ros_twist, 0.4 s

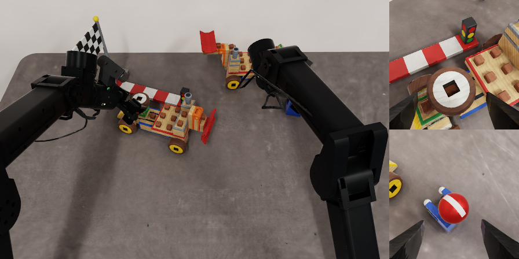R 559 -303 108, 37 -60 -71, -85 -53 0, 58. L 542 132 114, 49 -53 -70, -74 -67 0, 69. Camera 19 -5 714, 58 -3 -81, -4 -100 0

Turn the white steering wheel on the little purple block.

right_twist: {linear: {x: 0.000, y: 0.000, z: 0.000}, angular: {x: 0.00, y: 0.00, z: 0.00}}
right_gripper: {position: 0.057}
left_twist: {linear: {x: 0.012, y: -0.014, z: -0.018}, angular: {x: 0.00, y: 0.00, z: 0.00}}
left_gripper: {position: 0.069}
